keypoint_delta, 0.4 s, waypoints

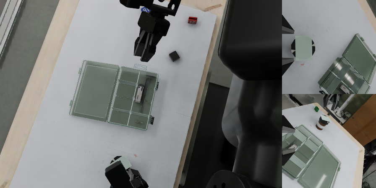R 4 941 343, -34 56 -76, -52 56 65, 31. L -47 977 -21, -25 87 43, 86 0 51, 45. Camera 1103, 0 97 23, 100 0 0

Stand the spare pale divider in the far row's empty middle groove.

R501500498497501503502496497 L497505507526501516474501484
